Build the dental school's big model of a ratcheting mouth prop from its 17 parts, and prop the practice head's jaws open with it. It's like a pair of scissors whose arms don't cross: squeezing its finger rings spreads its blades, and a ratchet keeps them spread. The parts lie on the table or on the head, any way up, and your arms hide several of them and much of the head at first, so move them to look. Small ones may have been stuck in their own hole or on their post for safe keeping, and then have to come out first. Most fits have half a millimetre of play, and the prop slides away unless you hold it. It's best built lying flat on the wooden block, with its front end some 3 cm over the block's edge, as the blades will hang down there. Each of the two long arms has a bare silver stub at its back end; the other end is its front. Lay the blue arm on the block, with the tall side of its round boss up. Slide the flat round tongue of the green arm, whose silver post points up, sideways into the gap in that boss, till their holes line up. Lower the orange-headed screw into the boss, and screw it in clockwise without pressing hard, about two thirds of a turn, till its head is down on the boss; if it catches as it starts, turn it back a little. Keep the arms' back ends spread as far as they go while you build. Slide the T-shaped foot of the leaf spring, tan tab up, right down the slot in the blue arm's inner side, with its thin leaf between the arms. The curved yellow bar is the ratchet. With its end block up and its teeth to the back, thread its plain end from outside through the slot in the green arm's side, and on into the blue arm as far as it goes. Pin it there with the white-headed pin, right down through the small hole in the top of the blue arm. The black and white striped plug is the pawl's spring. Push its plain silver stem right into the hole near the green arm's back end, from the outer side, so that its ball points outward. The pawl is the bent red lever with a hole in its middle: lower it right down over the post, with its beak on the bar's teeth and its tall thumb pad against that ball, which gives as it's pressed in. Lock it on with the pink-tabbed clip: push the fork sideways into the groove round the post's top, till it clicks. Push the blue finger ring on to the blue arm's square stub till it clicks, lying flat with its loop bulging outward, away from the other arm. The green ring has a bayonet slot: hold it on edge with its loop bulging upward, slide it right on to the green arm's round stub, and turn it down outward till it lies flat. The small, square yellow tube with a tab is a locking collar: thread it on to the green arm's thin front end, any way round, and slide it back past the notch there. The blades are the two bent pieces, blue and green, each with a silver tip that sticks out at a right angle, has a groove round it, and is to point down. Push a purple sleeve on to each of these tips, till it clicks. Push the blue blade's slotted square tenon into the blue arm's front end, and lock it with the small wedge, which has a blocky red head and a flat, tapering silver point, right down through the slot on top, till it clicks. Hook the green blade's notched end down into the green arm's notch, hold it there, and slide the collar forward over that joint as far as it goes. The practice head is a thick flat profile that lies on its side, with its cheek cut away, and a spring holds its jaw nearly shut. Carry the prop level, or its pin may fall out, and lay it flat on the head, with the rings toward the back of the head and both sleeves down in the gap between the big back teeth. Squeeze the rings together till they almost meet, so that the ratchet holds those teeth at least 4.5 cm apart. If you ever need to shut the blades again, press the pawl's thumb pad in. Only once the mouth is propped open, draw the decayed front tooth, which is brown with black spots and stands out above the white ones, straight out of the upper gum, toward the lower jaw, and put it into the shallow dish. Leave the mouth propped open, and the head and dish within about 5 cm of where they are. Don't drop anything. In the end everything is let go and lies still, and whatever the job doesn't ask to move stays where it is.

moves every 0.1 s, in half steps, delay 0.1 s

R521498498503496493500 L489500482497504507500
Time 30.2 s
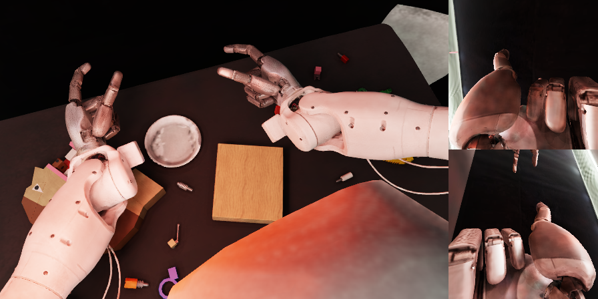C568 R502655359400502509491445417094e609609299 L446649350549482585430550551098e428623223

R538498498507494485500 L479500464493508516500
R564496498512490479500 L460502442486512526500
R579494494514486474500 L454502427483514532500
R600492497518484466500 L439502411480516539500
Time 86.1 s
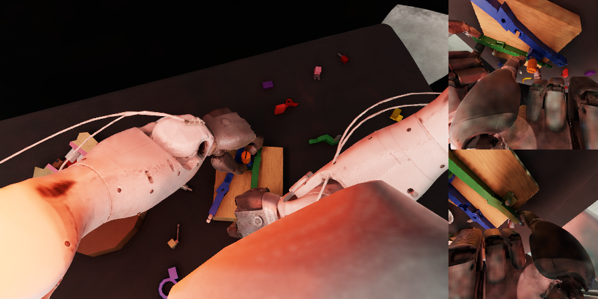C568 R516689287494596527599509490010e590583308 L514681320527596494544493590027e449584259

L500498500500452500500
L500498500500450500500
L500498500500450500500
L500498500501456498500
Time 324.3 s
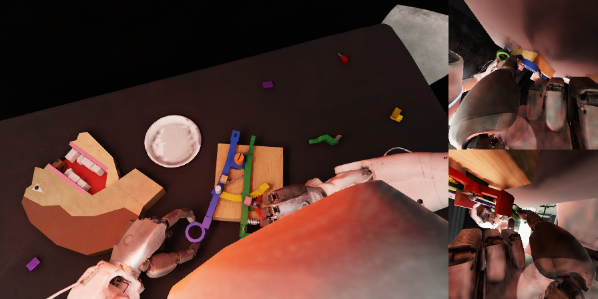C568 R517683276431567474571569490020e618613292 L485690281571568521479492597038e416605211

hold
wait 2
R504504502
R507506503
R507506503
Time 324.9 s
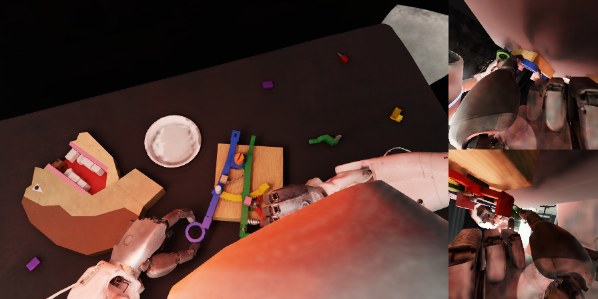C568 R518684277431567474571569490020e619614291 L485690281571568521479492597038e416605211

R507504503e516518479
R504502500e520520476
R504506500500502500506
R504506502500500500506
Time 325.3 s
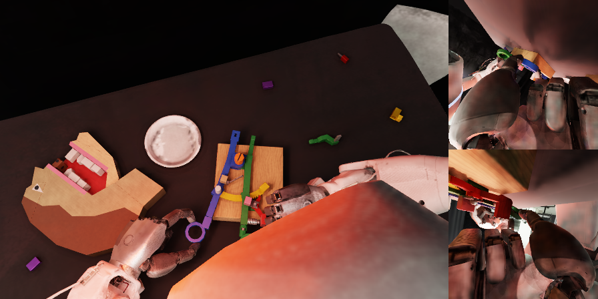C568 R519685277431567474571570490023e620616289 L485690281571568521479492597038e416605211

R504506502
R503506499e509514484
R504506500e511518481
R504508500
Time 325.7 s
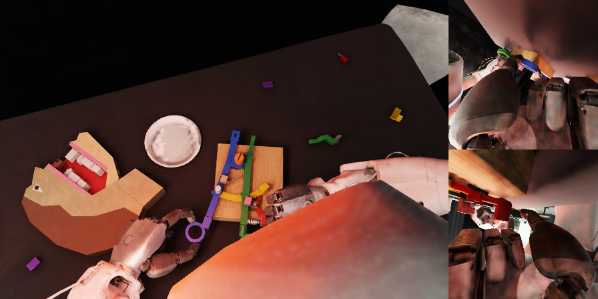C568 R519686277431567474571570490025e621617288 L485690281571568521479492597038e416605211

R502506501
R502506501
R502506501
R502508501
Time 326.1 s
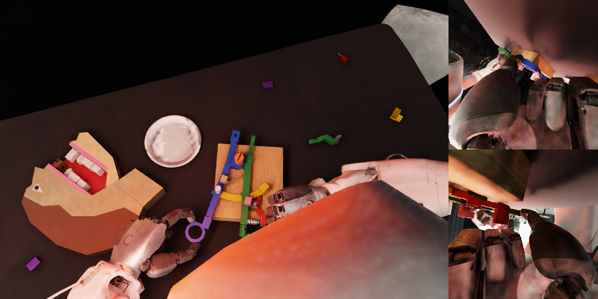C568 R520687278431567474571569490025e621619286 L485690281571568521479492597038e416605211

R503506499e506512487
Re506510487
hold
hold
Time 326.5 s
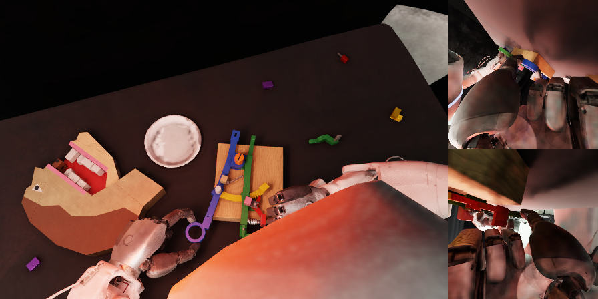C568 R520688278431567474571569490025e622619285 L485690281571568521479492597038e416605211

hold
R505488502
R511476505
R518466508
R524460511
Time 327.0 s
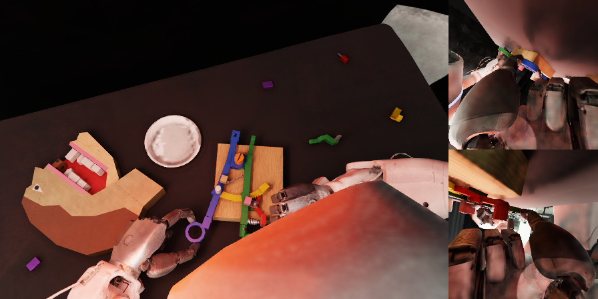C568 R523682278431567474571570490025e626615285 L485690281571568521479492597038e416605211

R530460520
R534462526 Le500510485
R540470533 L501498503500504500490e499510487
R541476541 L498498504500508500490
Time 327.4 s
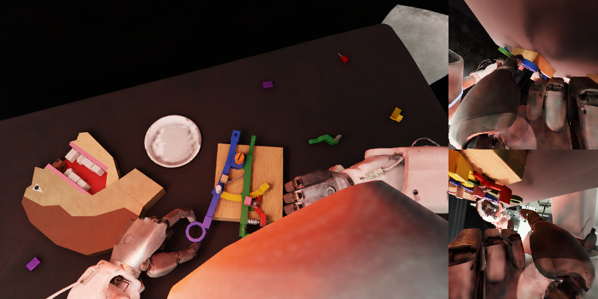C568 R529675283431567474571569490025e630609285 L485690281571568520480492598038e416606210

R536482536 L500496509500510500490
R529486528 L500498509500512500490
R515494516 L500498509500514500490
R504498506 L502498510500512500490
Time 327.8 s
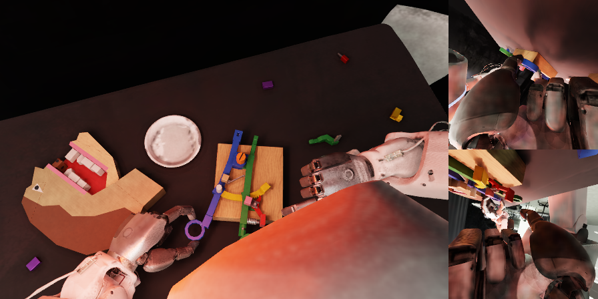C568 R535673289431567474571569490025e632605285 L484690283572568513490492599038e417606212

R500500500 L503498508502512501490
L503500508500514500490
L501502507501512498490
L502502505501510498490
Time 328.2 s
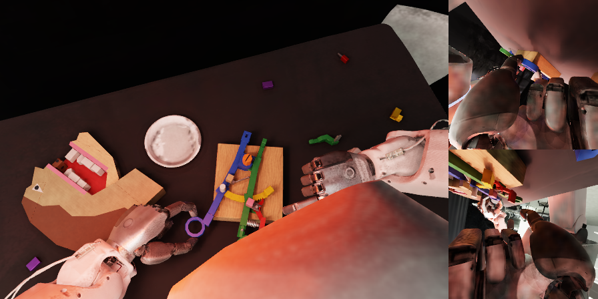C568 R535673289431567474571569490025e632604285 L484690285573567507498491600038e417606215

hold
hold
hold
hold
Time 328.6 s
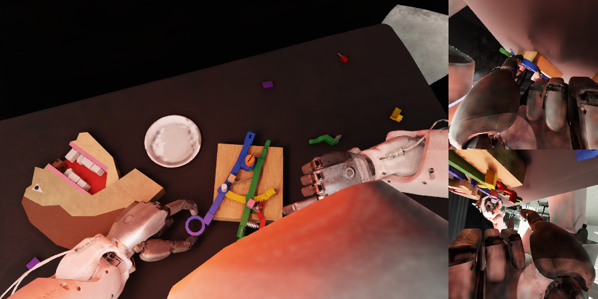C568 R535673289431567474571569490025e632604285 L485690285574567506500492600038e418606216

hold
hold
R511502509495510496516
R520504518492518490516
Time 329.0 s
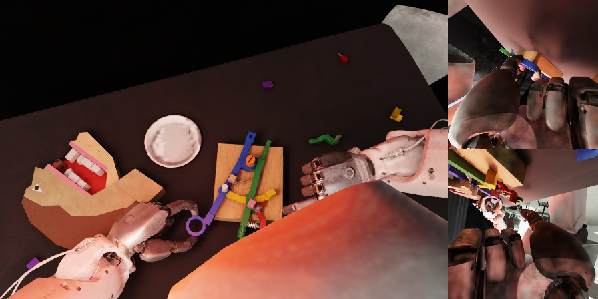C568 R536673290431568475572569487033e633603284 L485690285574567506500492600038e418606216

R536508527486526483509
R547510537481532478500
R558514546476538476500
R565516551474542475500
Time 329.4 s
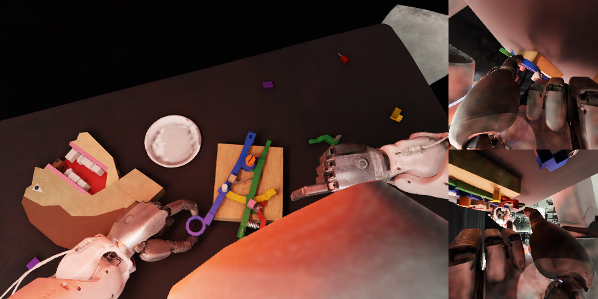C568 R545674298436575481575554461041e639598280 L485690285574567506500492600038e418606215

R570516554472542474500
R571516556470542475500
R574518560467540481500
R577518563466540482500
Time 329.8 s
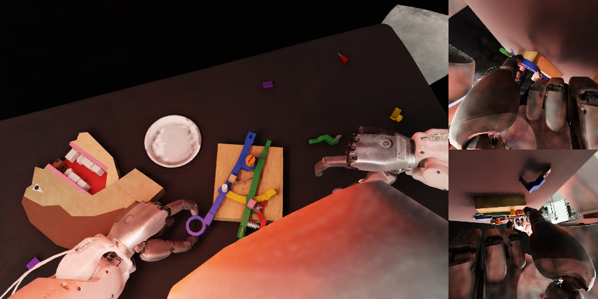C568 R560678310444581481564528429041e643593275 L485690285574567506500492600038e418606215

R578518564464538488500
R582518566462540492500
R581518563461540498500
R580518565463542503500
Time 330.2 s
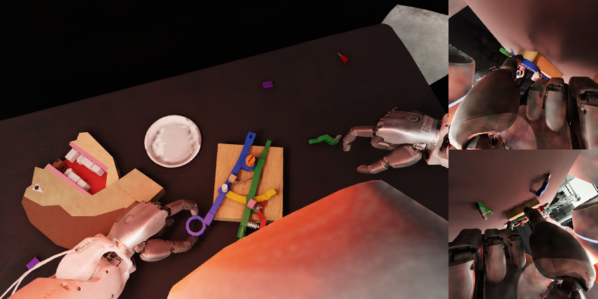C568 R580682326441577475536498407041e644592274 L485690285574567506500492600038e418606215

R577518563470544508500
R576518561474546510500
R575520558480550511500
R571518556487552509500
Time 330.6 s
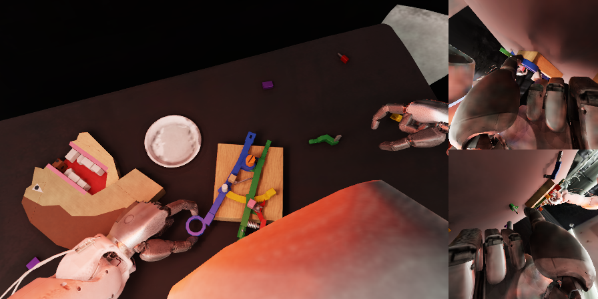C568 R594685338429569484506484402041e643594275 L485690285574567506500492600038e418606215

R568518553496552505500
R566518552503554499500
R559516544507550494500
R551512538511544490500e507508485
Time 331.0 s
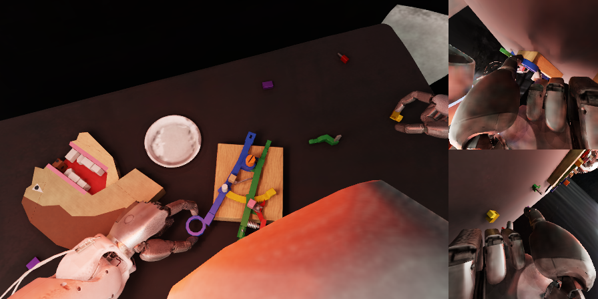C568 R607688349428568514467485407041e643596274 L485690285574567506500492600038e418606215

R537510530511532490500e505510489
R529510518509522491500
R513504510504512495500
hold
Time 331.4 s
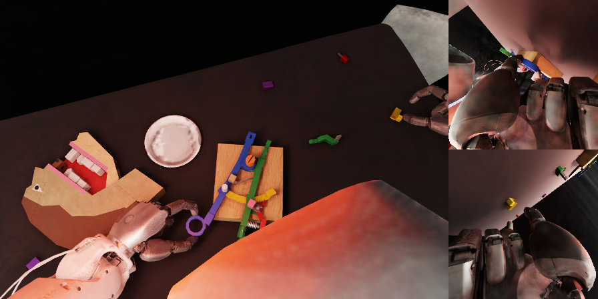C568 R613690354436571531450493413041e644598273 L485690285574567506500492600038e418606215

hold
hold
R495512498
R490522498
R490522498
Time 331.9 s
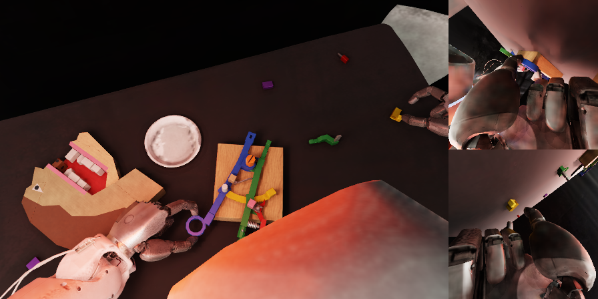C568 R612693354437571531450493414041e643599273 L485690285574567506500492600038e418606215

R491520500
R491520500
R491518500
R496512500
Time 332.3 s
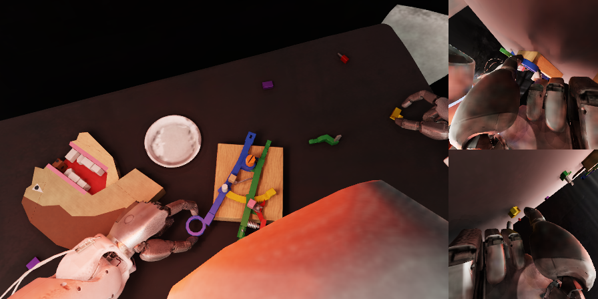C568 R610696354437571531450493414041e641602274 L485690285574567506500492600038e418606215

R497510501
R497510501
R496506500500498500460
R498502499500498500460
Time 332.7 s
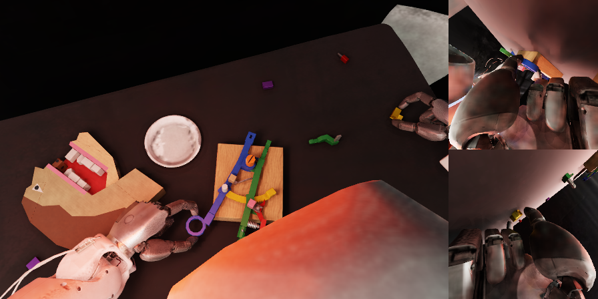C568 R610698355436571531451494413022e641604275 L485690285574567506500492600038e418606215

R500502500500500500481
R501502498500500500481
R499502497499500502481
R499490497
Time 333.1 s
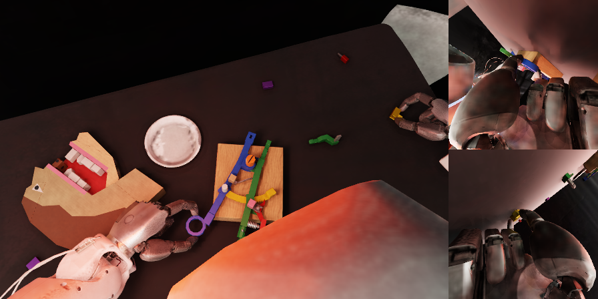C568 R610697355436570531451494413022e641604275 L485690285574567506500492600038e418606215

R501478498
R503482503
R501482503
R500474500
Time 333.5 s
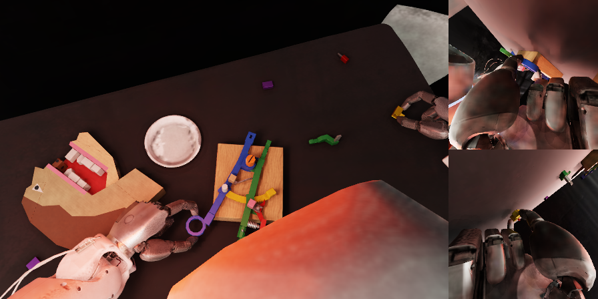C568 R610694354436570530451493413022e642601274 L485690285574567506500492600038e418606215

R502470501
R501482503
R501494503
hold
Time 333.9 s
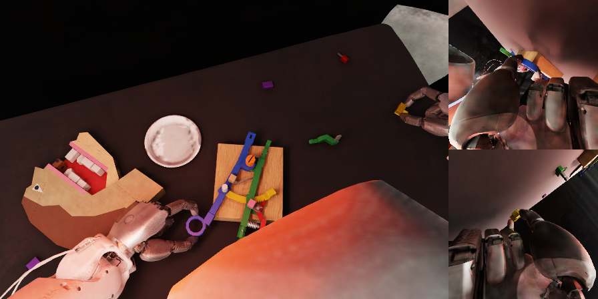C568 R610691354436570531451493413022e643598273 L485690285574567506500492600038e418606215

hold
R493498501505492494490
R484498501508484488490
R474498504513476482490
R467500505517470477490
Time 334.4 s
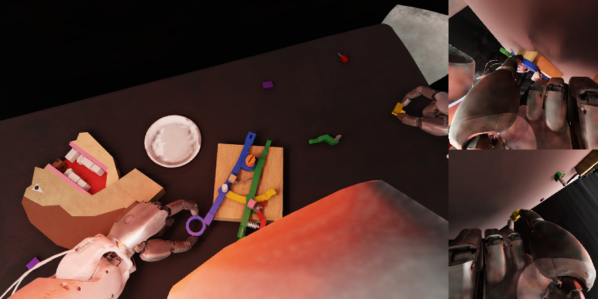C568 R607690354439574528461502408022e643599274 L485690285574567506500492600038e418606215

R461500504521464474490
R456498504521462472490
R455498506522460471490
R455498506522460471490
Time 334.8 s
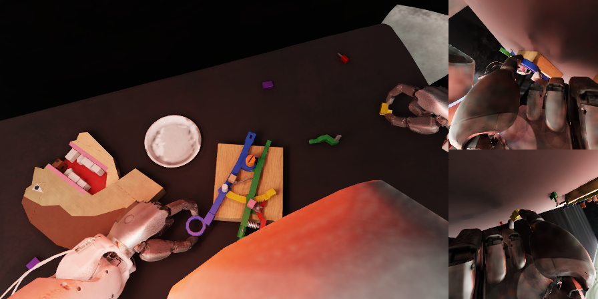C568 R598691355448582523492522403022e641600277 L485690285574567506500492600038e418606215

R454498505522460471490
R454498505522460471490
R455498506522460471490
R455498506522460471490
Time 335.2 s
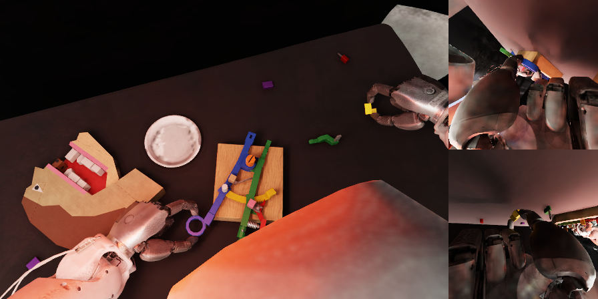C568 R589691356461589523528536411022e638600280 L485690285574567506500492600038e418606215

R454498505522460471490
R454498505522458471490
R454498505522458471490e486508511
R455500506522460471490e485508513
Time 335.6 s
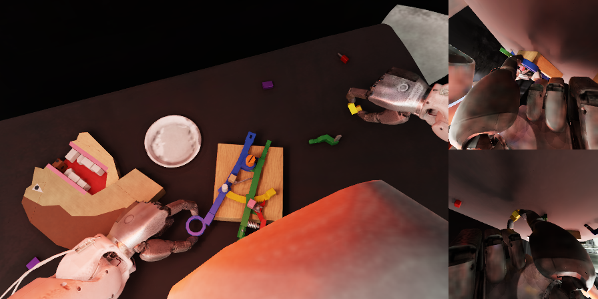C568 R579691357476592530566538435022e634600285 L485690285574567506500492600038e418606215

R455502502522460471490
R452498504522460471490
R454498505522460471490
R454498505522460471490
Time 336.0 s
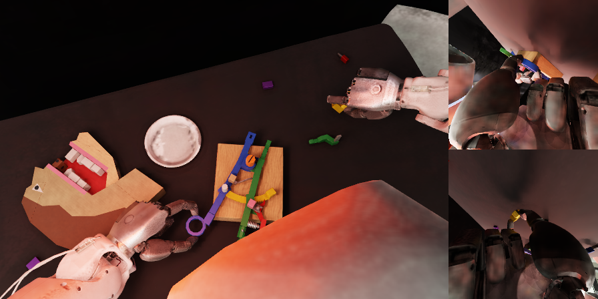C568 R571691358485591539587531461022e629598289 L485690285574567506500492600038e418606215

R453498503520460470490
R451496506522458471490
R454492510523456469490e373400581
R455490512526454466490e348404569
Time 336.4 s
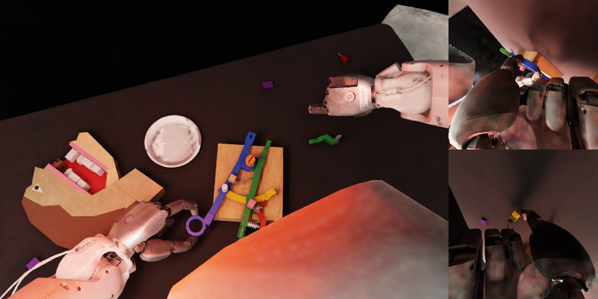C568 R561692358491588547598515490022e614588300 L485690285574567506500492600038e418606215

R463490514523460469490e358426547
R467492509517468477490
R478512501510482487490
R487526499505490494490
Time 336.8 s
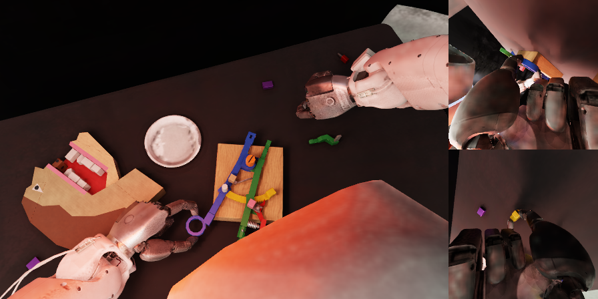C568 R555692360494582557599498513021e593578308 L485690285574567506500492600038e418606215

R496520498
R498506499
hold
hold
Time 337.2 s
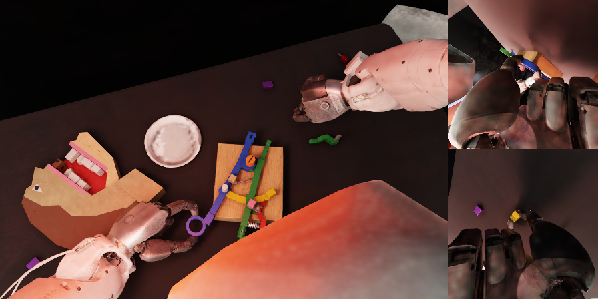C568 R555694360494581558599497515021e589579308 L485690285574567506500492600038e418606215

hold
R499508497
R501516498498502499490
R500514500
R500508500e471504502
R502508496498498499521e473502501
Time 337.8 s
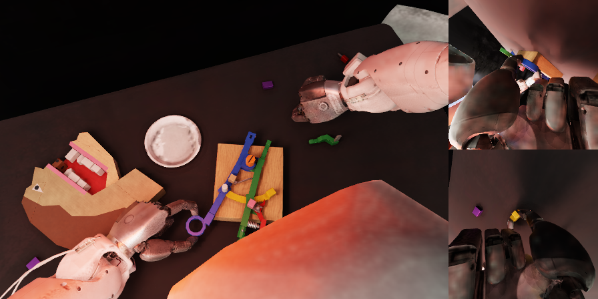C568 R554696361494582558599498514021e587581308 L485690285574567506500492600038e418606215

R502506496499498497521
R502504496498500499516
hold
hold
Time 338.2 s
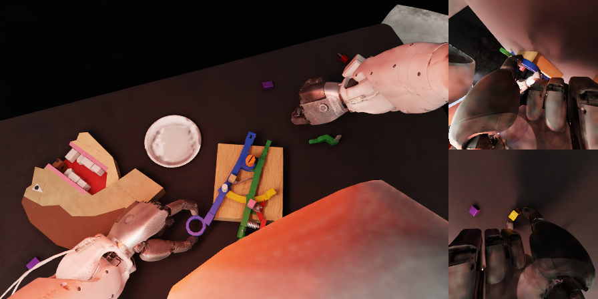C568 R554697360494582557599497515036e585580308 L485690285574567506500492600038e418606215

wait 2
R501484494
R502468490
R502460495499506502500
R502460495496512505500
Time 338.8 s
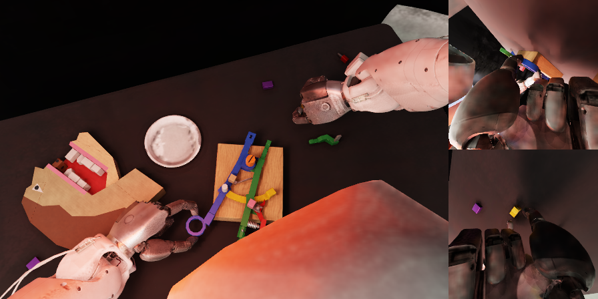C568 R555691358495583556599498513036e586576308 L485690285574567506500492600038e418606215

R503470497491520509500
R502480501488528512500e511486496
R501492503484538515491e516496499
R503498503481544518491
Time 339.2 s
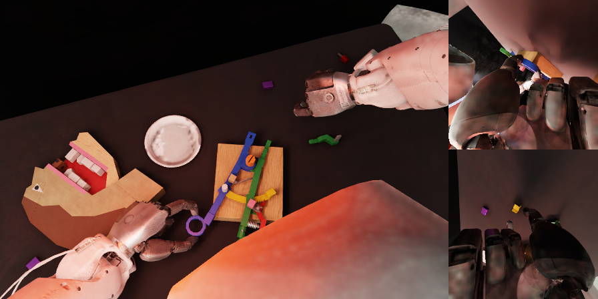C568 R555687358498587549599507491034e590572307 L485690285574567506500492600038e418606215

R505502502480544520500
R503502503480544520500
R503502503480546520500e546516495
R503500503480546520500e550516492
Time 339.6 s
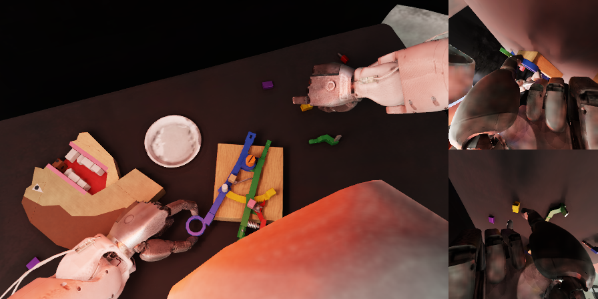C568 R555687359499593536589517457030e596574307 L485690285574567506500492600038e418606215

R507502503480546520500
R505502502480546520500
R504502502480546520500
R504502502480544520500
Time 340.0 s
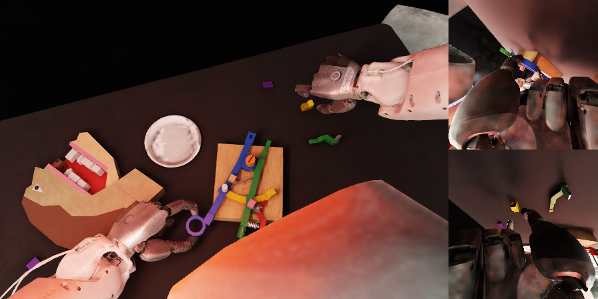C568 R555687359495597522565520426030e604577305 L485690285574567506500492600038e418606215

R504502502480544520500
R503502503481546518500
R505502504481546518500
R505502502480546520500e532520488
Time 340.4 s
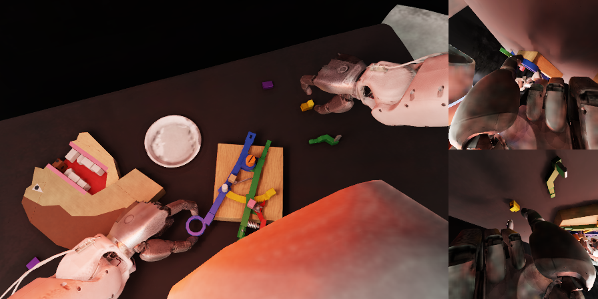C568 R555687360485598510529514405030e610580303 L485690285574567506500492600038e418606215

R504502502481542518500e530520487
R505502502484536515500
R504502502488528512500
R502502501491520509500
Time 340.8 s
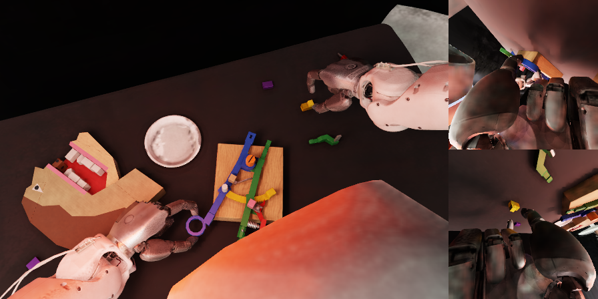C568 R556687360477597504505505400030e613583302 L485690285574567506500492600038e418606215

R500500500496510505500
hold
hold
hold
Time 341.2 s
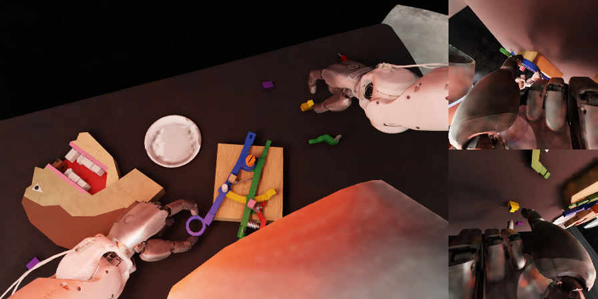C568 R556688360475597503501504400030e614584302 L485690285574567506500492600038e418606215

R498512504500498500500
R496522505
R494526504500496500500
R494520504
R495518502
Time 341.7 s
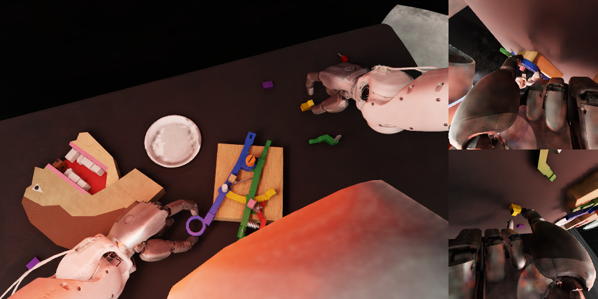C568 R555692361475597503503503400030e611587303 L485690285574567506500492600038e418606215

R497518501
R498518499
R496516500
R496508500500498500471
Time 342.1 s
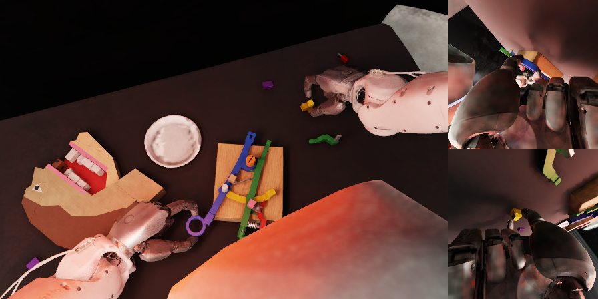C568 R554696361475597503503503400020e610589303 L485690285574567506500492600038e418606215

R498502499500498500471
R500500500500498500493
R500500500500500500493
R500500500500500500493
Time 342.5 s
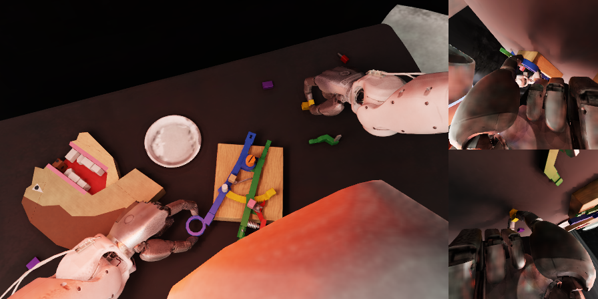C568 R554696361475597502504504400010e609589303 L485690285574567506500492600038e418606215

R500488500
R500476500
R502482501
R502482501
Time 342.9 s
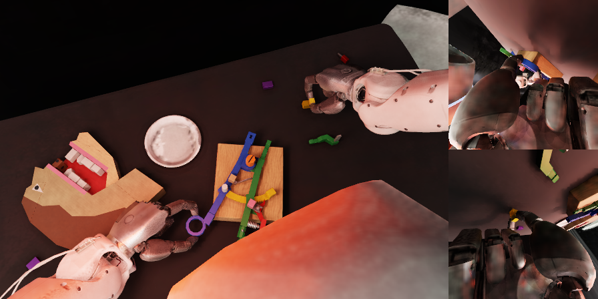C568 R554693361475597502504504400010e611587303 L485690285574567506500492600038e418606215

R500476500
R501472503
R502484501
R502496501
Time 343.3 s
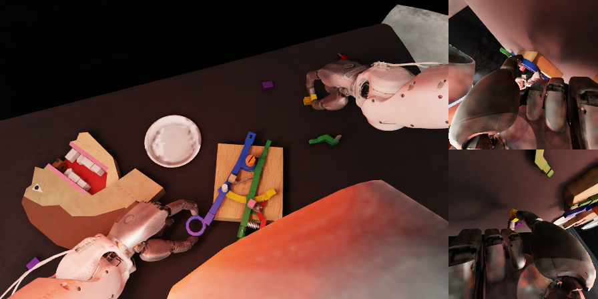C568 R554688361475597502504503400010e612584303 L485690285574567506500492600038e418606215

hold
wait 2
R493498492501490498493 L500500500500500500519
R482494485501480498493 L500500500500500500519
R471490476502468501493 L500482500500500500517
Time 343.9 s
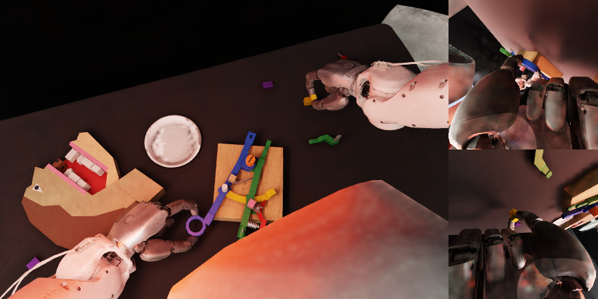C568 R553688360476597501511504401010e612584303 L485690285574567506500492600049e417605215

R464488468502460501493 L500466500
R457486463502452501493 L500462504502504505500
R453486459502446501493 L502464505505510509500
R451486458502444501493 L507472510509520513500
